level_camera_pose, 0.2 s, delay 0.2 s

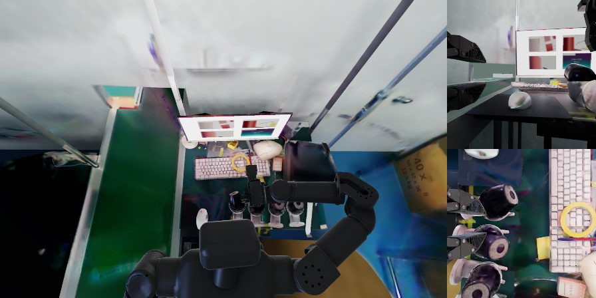R 140 1114 228, -1 100 9, 100 0 7, 33. L -160 1197 30, -3 0 100, 0 100 0, 38. Camera 1287, 1 91 41, 100 -1 0
R535779307499600509600500507033 L460799258497500600500600500038

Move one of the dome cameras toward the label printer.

R548778303499600508600500507045 L460799258497500600500600500037
